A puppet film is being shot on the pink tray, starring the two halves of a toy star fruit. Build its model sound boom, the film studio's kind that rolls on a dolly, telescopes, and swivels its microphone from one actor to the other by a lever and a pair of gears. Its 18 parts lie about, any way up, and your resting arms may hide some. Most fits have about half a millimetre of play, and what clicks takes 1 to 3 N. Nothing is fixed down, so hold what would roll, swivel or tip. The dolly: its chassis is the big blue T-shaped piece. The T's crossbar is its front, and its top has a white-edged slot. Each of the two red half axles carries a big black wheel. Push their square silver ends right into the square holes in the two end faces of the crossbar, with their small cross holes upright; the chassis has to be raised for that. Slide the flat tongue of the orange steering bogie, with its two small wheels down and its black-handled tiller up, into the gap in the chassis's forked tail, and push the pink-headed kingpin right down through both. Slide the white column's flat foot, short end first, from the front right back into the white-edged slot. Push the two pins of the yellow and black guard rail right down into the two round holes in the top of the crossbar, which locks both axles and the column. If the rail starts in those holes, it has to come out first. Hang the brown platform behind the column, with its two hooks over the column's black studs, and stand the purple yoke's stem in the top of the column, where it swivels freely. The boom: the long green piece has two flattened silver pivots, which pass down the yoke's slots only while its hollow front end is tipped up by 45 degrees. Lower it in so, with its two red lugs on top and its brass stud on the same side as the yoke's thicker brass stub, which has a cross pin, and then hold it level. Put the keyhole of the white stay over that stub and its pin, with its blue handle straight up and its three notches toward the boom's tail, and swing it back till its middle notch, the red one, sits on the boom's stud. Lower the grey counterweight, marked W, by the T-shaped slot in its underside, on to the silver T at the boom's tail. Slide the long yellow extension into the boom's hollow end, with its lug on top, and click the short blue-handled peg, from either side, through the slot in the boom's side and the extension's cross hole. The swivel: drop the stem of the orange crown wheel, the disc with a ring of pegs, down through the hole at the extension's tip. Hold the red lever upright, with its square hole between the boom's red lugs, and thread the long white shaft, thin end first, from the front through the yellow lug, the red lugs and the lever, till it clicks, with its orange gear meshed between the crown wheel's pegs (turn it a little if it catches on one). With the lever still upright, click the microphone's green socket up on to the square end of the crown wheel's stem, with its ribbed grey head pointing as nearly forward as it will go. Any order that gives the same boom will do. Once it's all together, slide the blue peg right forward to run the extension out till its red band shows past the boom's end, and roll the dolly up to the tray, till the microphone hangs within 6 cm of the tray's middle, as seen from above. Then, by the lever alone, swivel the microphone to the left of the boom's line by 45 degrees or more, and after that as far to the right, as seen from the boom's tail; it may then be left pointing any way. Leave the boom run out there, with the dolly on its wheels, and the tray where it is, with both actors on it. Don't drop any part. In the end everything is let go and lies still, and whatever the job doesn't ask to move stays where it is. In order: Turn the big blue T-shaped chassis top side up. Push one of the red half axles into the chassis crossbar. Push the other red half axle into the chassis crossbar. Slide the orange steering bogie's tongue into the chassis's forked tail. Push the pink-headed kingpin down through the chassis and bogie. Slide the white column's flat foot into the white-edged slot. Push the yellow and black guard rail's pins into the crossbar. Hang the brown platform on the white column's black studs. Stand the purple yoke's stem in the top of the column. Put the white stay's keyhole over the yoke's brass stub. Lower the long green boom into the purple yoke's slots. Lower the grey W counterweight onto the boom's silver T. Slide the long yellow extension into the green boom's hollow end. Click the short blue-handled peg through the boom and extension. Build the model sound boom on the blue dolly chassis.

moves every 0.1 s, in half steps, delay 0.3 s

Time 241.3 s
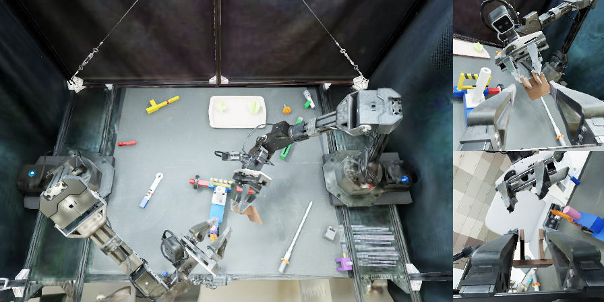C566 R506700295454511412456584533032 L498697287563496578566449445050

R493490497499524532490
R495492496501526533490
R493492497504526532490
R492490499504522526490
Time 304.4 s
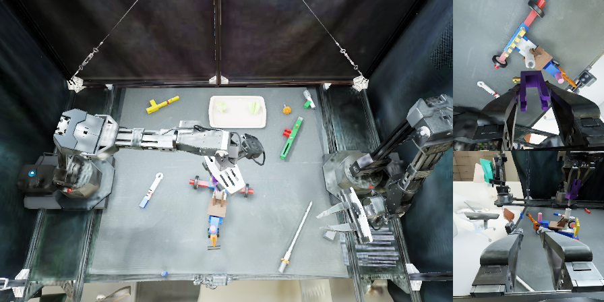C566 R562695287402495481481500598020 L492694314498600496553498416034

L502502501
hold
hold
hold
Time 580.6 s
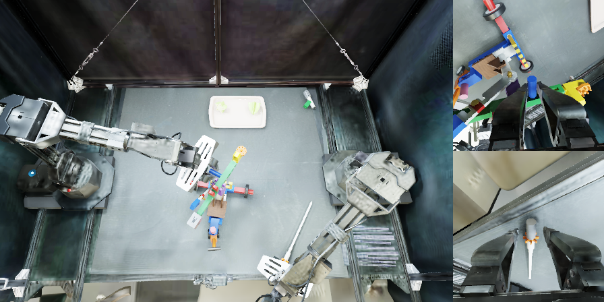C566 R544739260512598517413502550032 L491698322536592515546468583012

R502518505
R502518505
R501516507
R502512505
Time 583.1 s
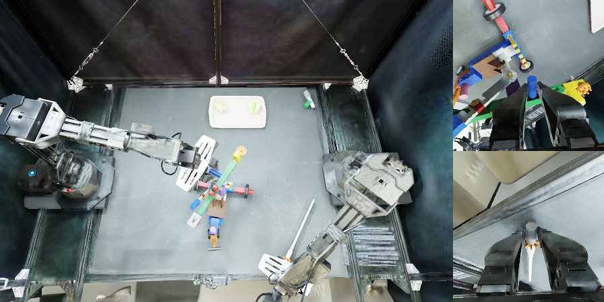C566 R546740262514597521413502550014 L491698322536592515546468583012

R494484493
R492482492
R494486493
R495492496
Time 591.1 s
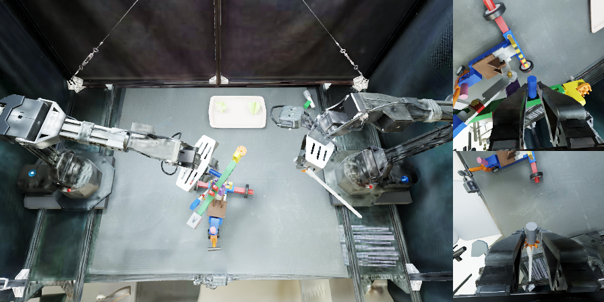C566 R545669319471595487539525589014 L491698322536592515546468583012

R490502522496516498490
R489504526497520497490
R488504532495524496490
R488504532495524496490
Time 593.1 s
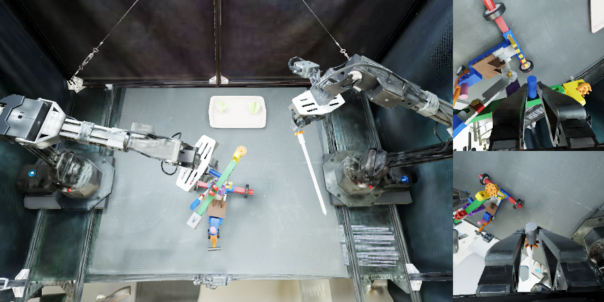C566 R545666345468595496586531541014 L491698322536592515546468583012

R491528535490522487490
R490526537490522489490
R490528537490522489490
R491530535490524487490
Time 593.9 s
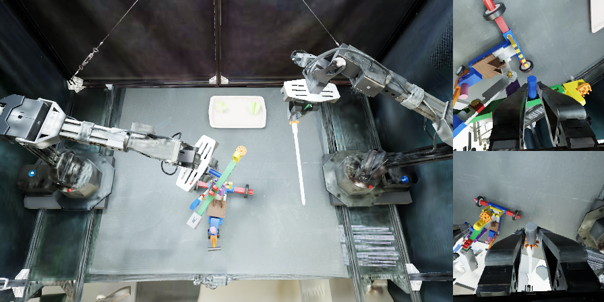C566 R545671355475597495596526515014 L491698322536592515546468583012

R493524527491516490490
R493524527491516490490
R492526529491518490490
R493528536491520490490
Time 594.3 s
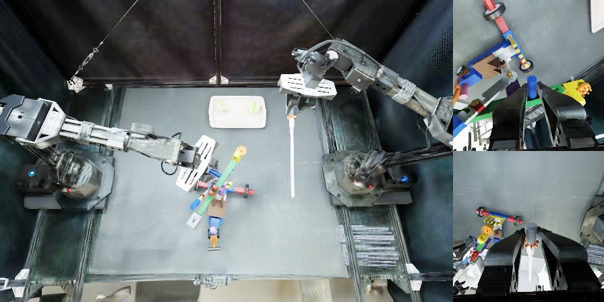C566 R545673361478597494598522502014 L491698322536592515546468583012

R495530537490520489490
R496526529491516492490
R494526530491516492490
R493526532491518492490
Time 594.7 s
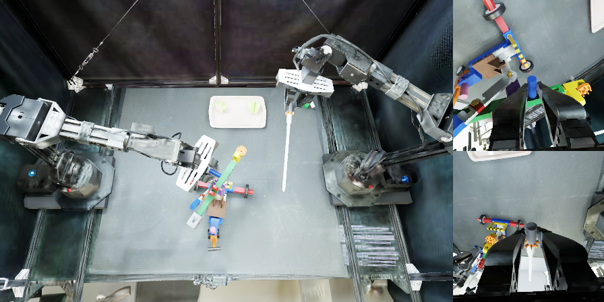C566 R544675366481598492598518490014 L491698322536592515546468583012

R494528534490520489490
R495528537490520489490
R495526531491516492490
R497526532491516492490
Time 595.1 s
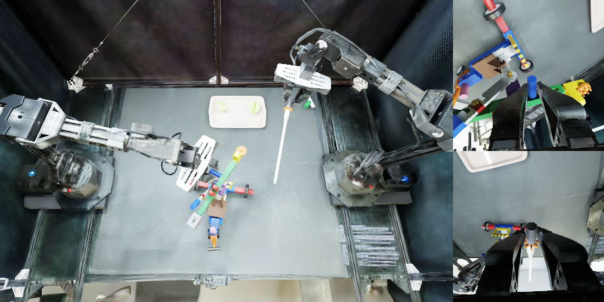C566 R544677370482598490597515479014 L491698322536592515546468583012

R496526533491518492490
R496528535489518491490
R496528535491518492490
R495528533491518492490
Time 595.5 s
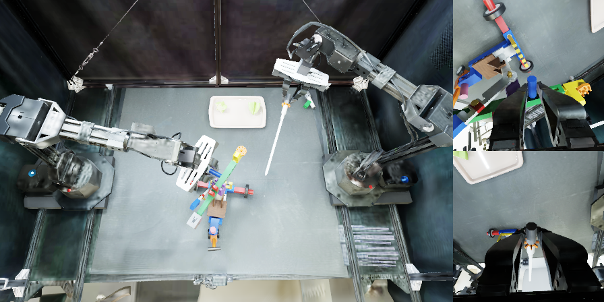C566 R544679374484598488595512471014 L491698322536592515546468583012

R497524523492512492490
R496524520492510492490
R495524522492510492490
R495526522492512492490
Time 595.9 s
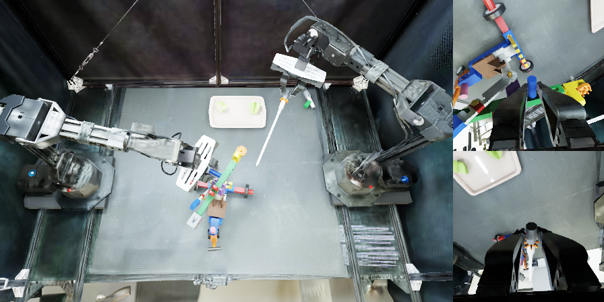C566 R544681380485598485591508460014 L491698322536592515546468583012

R497524523493512495490
R498524521493510495490
R496522520493508495490
R495522517493508495490
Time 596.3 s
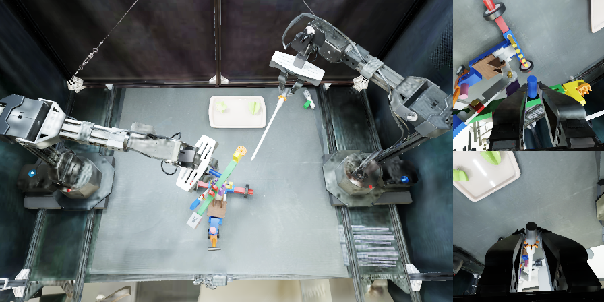C566 R544683383486598484589505455014 L491698322536592515546468583012

R495520515493508495490
R497520516494508493490
R497522516494506493490
R497522516494506493490
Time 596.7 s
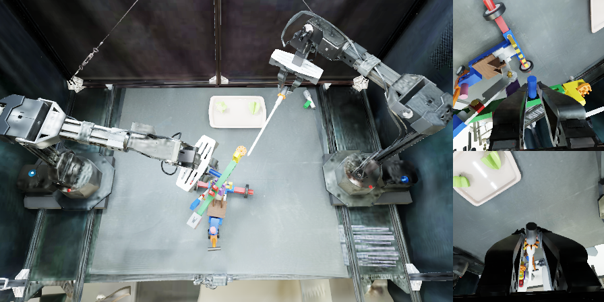C566 R544684385486598483587504451014 L491698322536592515546468583012

R498520514493506495490
R495520511495506496490
R491520507497504497490
R488522503
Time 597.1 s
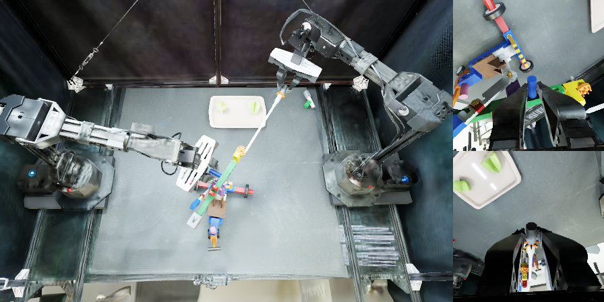C566 R544685387487597482586502448014 L491698322536592515546468583012

R488522502
R487524501495500496490
R489522500495500496490
R492520499495500496490
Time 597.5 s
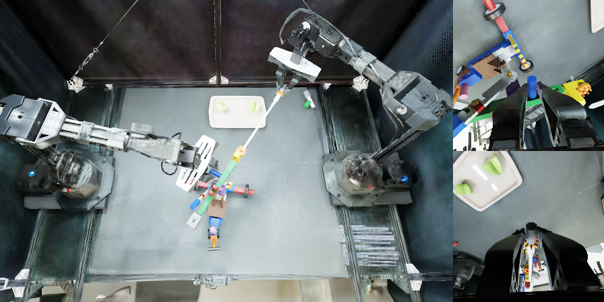C566 R543685388487597482584502447014 L491698322536592515546468583012

R492518499
R491518501
R494516499
R494516499
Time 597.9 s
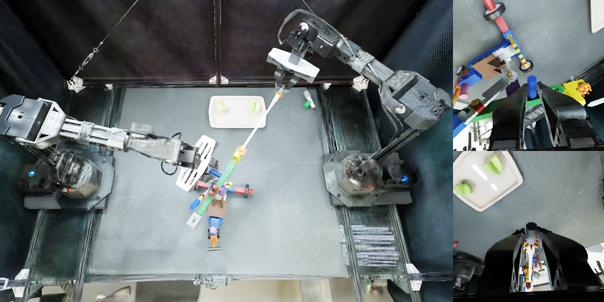C566 R543686388487597481584501446014 L491698322536592515546468583012

R496512500
R497508501
hold
hold
hold
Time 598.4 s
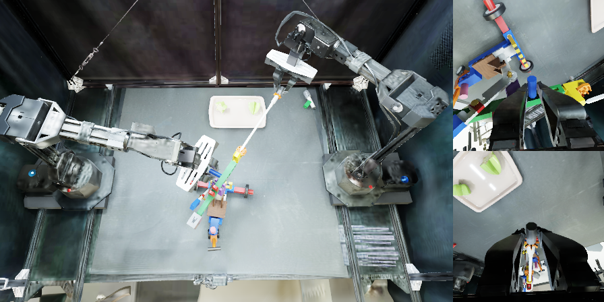C566 R542688388488597480584500446014 L491698322536592515546468583012

R500504500
R499508502
R499510502
R500508500
R501506498
R503506497
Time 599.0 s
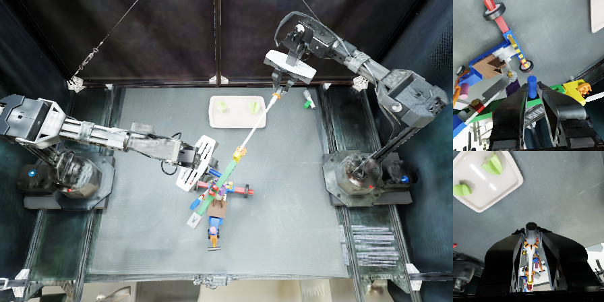C566 R541689388488597480584500446014 L491698322536592515546468583012

R503504497
R503504497
R503504497
R503504497
R503504497
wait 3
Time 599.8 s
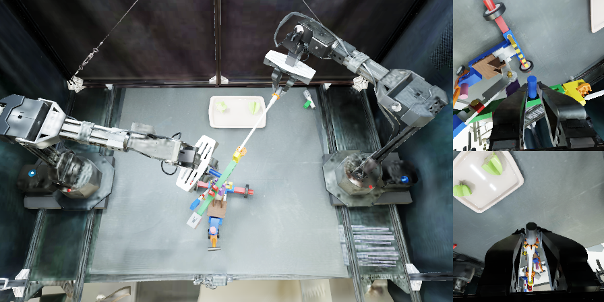C566 R541689388488597480584500446014 L491698322536592515546468583012

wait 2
R500498500
R499498497
R496498494
R496498494
R496498494
R496498494
R496498494
R496498494
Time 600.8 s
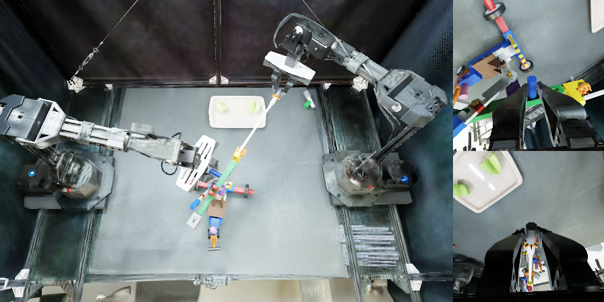C566 R541690387488597479584499446014 L491698322536592515546468583012

R496496494
R495496496
R495494496
R494496493
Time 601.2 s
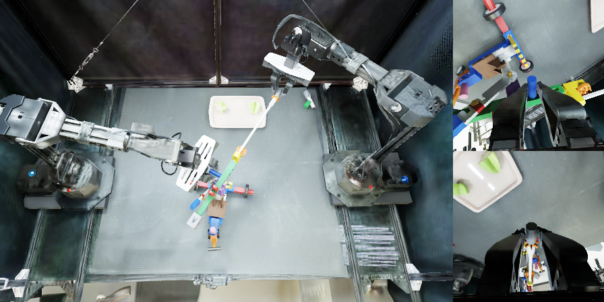C566 R541690387489597479584498447014 L491698322536592515546468583012

R493496491
R492496488
R495494491
R496494494
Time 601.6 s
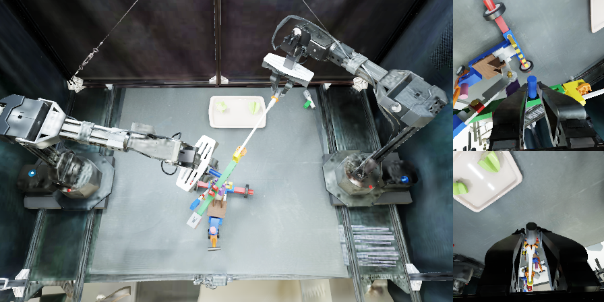C566 R540690386489597479584498446014 L491698322536592515546468583012

R497494497
R497494497
R498494495
R497496497
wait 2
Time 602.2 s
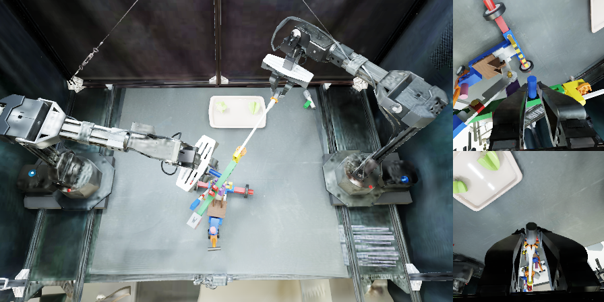C566 R540690385489597479584498446014 L491698322536592515546468583012

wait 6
R495500491
R486500481
R483500473
R480502470
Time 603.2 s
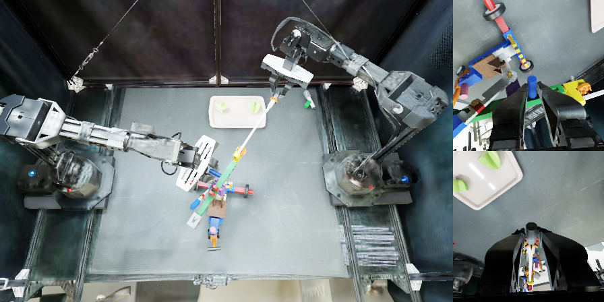C566 R539690385488597480584499446014 L491698322536592515546468583012

R480502470501498498490
R482500471
R482500471
R484502471
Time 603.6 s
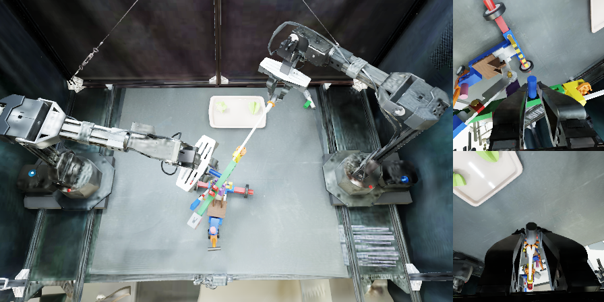C566 R536690381488597480584499446014 L491698322536592515546468583012

R484502471
R483502473
R485502474
R486500477
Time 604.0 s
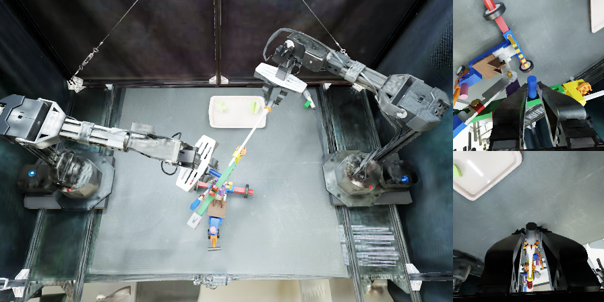C566 R533690376489597480584499446014 L491698322536592515546468583012

R489502480
R488502482
R490502483
R489502484
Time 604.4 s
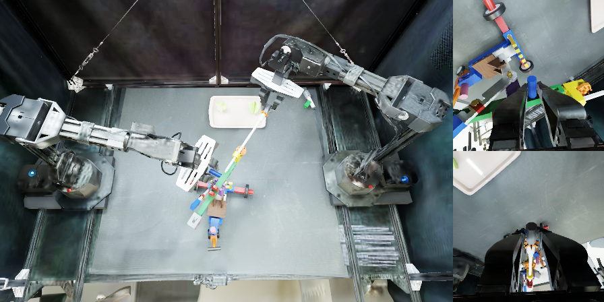C566 R531690372489597480584499446014 L491698322536592515546468583012

R491502485
R493502486503500499490
R494502489
R496502489
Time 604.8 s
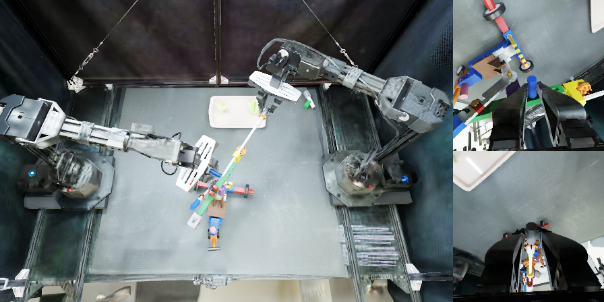C566 R529690369489597480584499446014 L491698322536592515546468583012

R495500491
R495502491
R495502491
R493500491
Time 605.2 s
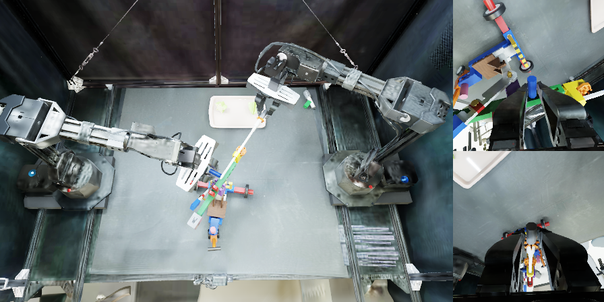C566 R528690367489597481584499446014 L491698322536592515546468583012

R494502489
R495502491
R495502491
R495502491
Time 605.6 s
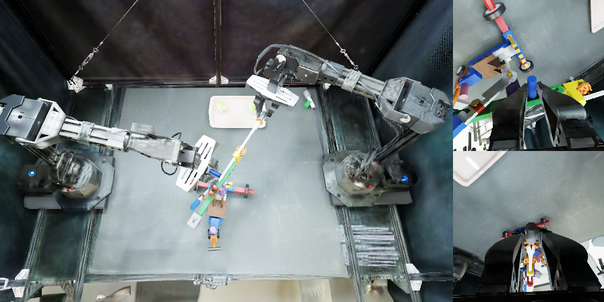C566 R527690365489597481584499446014 L491698322536592515546468583012

R495502491
R494500493
R497500497
hold
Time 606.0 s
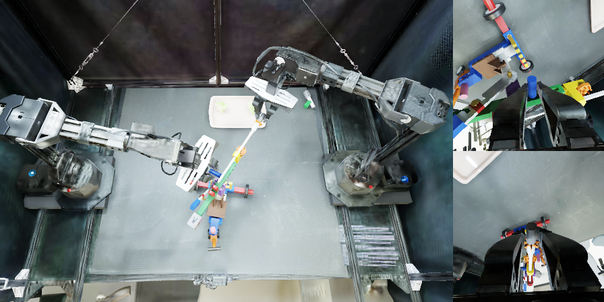C566 R526690364489597481584499446014 L491698322536592515546468583012

hold
hold
L500500500500500500520
L500500500500500500520
L499500502500500500516
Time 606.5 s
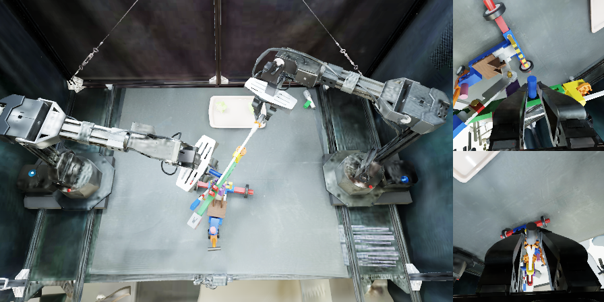C566 R525690363489598481584499446014 L491698322536592515546468583012

hold
hold
hold
hold
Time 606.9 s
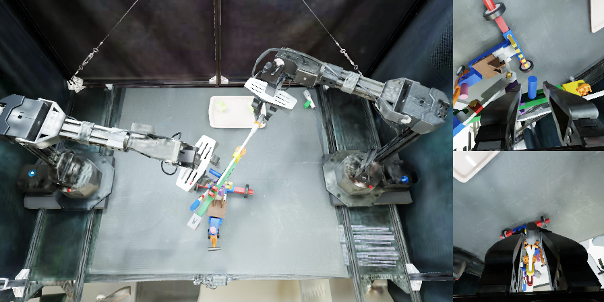C566 R525690363489598481584499446014 L491698322536592515546468583031

L492480499
L483458495
L475452498
L471458503
L461480514498498504500
L450502524498492514500
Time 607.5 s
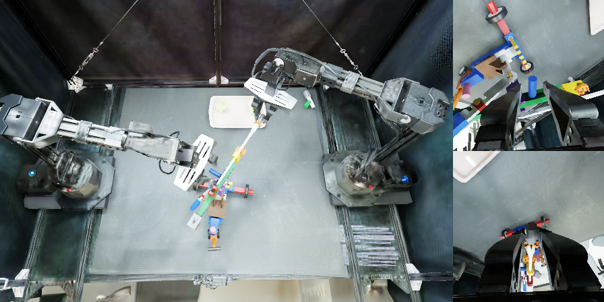C566 R525690363489598481584499446014 L490697322534593516546469583031

L440522537498484525500
L436532548498480530500
L446528544500482526500
L445530542500480526500
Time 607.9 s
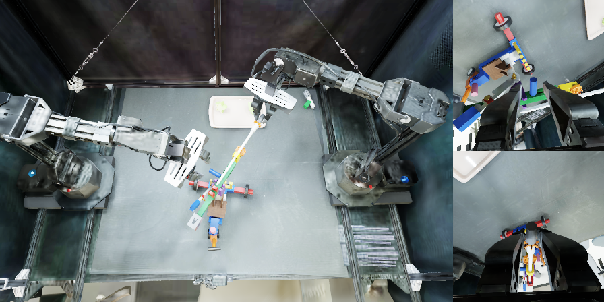C566 R525690363489598481584499446014 L483693324530594516545472585031

L441536542498478530500
L447536538497480527500
L445540542498480530500
L441544542497480532500
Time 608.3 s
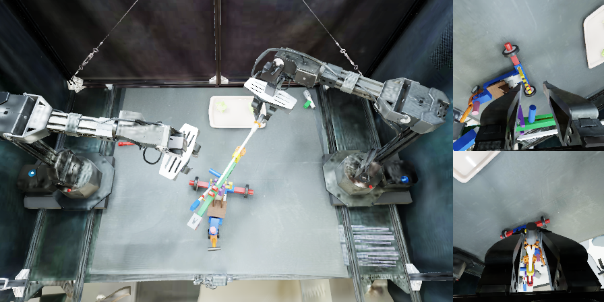C566 R525690363489598481584499446014 L475697330516597517541478588031

L447540538499482528500
L445542542498480530500
L440546544499478532500
L445542537498480530500
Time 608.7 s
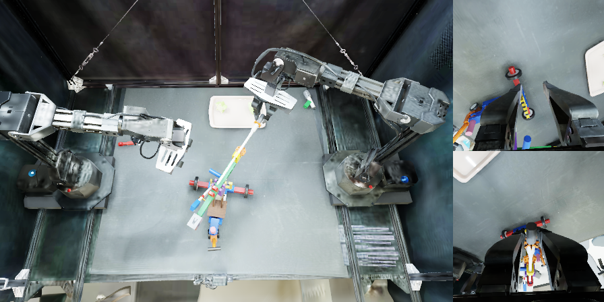C566 R525690363489598481584499446014 L464703338497599517533485593031

L442542538498480530500
L437542540496478533500
L443538536498480530500
L442540538497480532500
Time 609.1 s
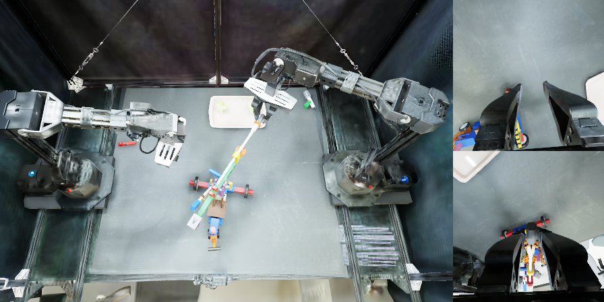C566 R525690363489598481584499446014 L456709344480597514525491596031

L437542540498480534500
L443538536498482530500
L439536539498480530500
L435540539498478534500
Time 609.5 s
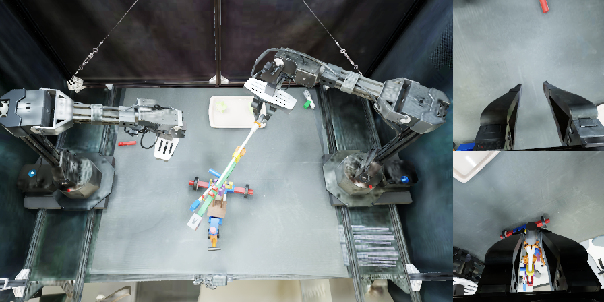C566 R525690363489598481584499446014 L447715350463593510515495599031

L441536536498480530500
L440536537498480530500
L436538538496480533500
L440534533497482532500
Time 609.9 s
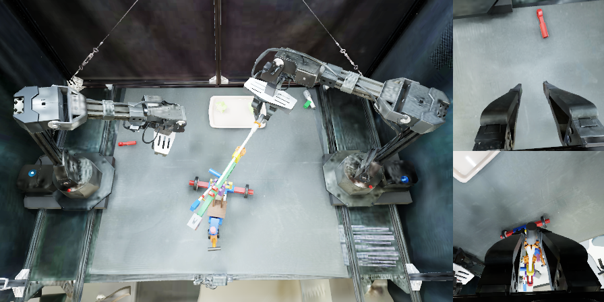C566 R525690363489598481584499446014 L438721357448586504505498600031

L445530531499482528500
L450526526500484526500
L453524523499486523500
L459518519498488521500
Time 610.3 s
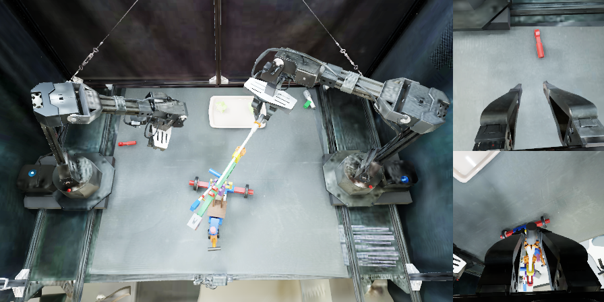C566 R525690363489598481584499446014 L430727362437578497495500600031

L468514513497492516500
L475510509500496511500
L477510508499498506500
L476512505
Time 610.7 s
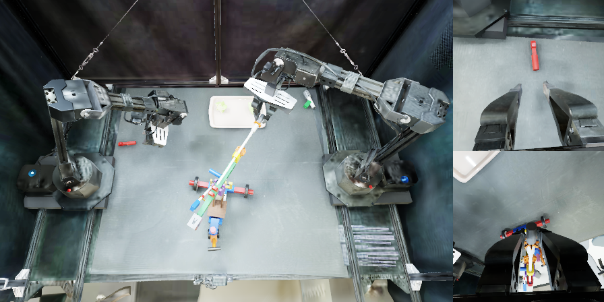C566 R525690363489598481584499446014 L424731367429570491487499599031

L474512504
L474512504
L474510504
L479508504
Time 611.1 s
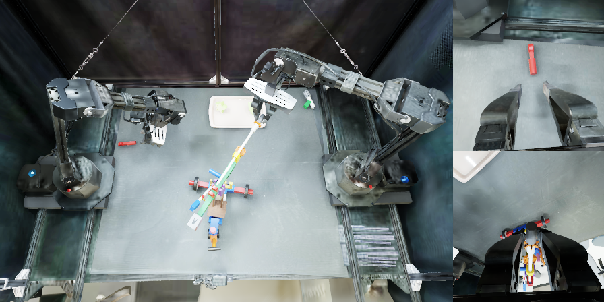C566 R525690363489598481584499446014 L421733368428568491487499599031

L484504502
L487502499
L487502499
L488502497
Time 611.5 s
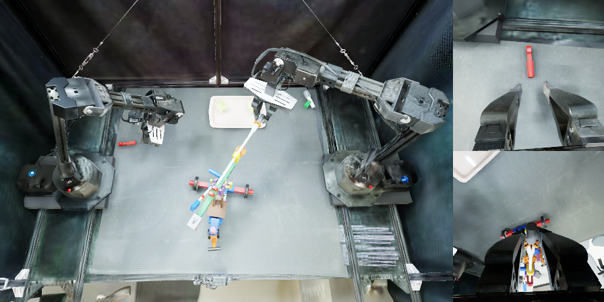C566 R525690363489598481584499446014 L419734369428568491486499599031

L488502497
L490502498
L494500499
L496500500
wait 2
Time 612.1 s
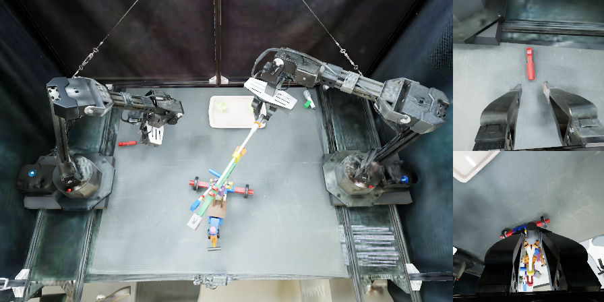C566 R525690363489598481584499446014 L418735369427567490486499599031

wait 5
L487512499503498499500
L475522498
L478522499
L481520498
L481518498503496499500
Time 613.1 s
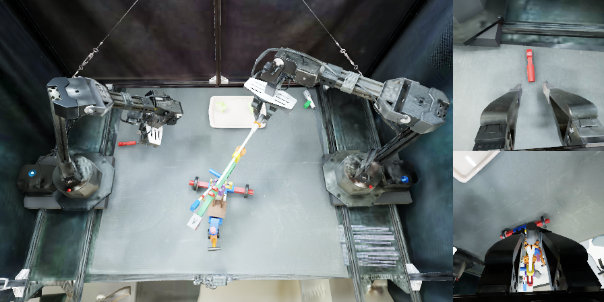C566 R525690363489598481584499446014 L416736369426567490486499599031

L482518497
L487512499
L491512501
L489512500
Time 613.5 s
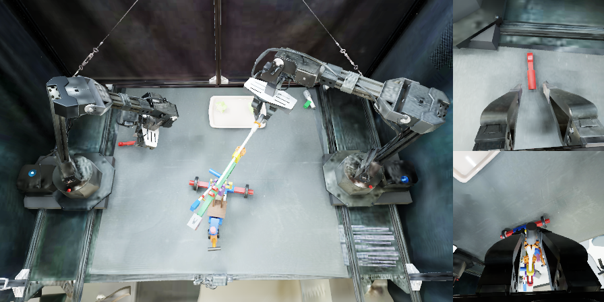C566 R525690363489598481584499446014 L413739368426567490485499599031

L487514499
L486512498
L487512499
L494510499
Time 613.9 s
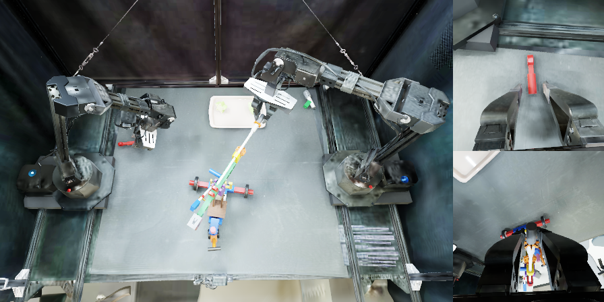C566 R525690363489598481584499446014 L411741368427567490485498599031

L496506498
hold
hold
hold
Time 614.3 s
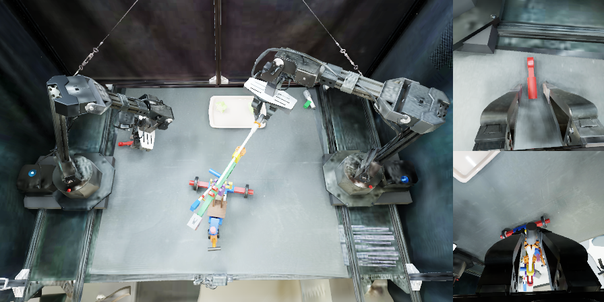C566 R525690363489598481584499446014 L409742368427567490485498599031

L500502500500500500470
L500502500500500500470
L500502500500500500483
L501502498500500500489
L501502498498500499489
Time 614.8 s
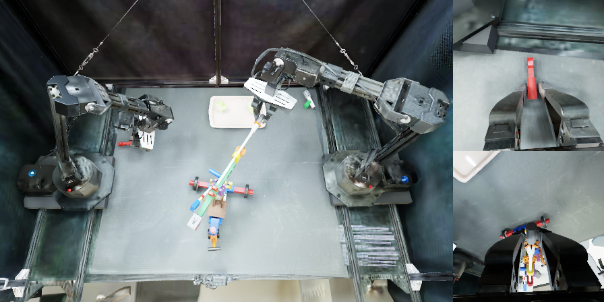C566 R525690363489598481584499446014 L409742368427567490484498599018

L501500498500500500489
L500488500
L500478500
L500466500
L504458502
L504468502
L504480502
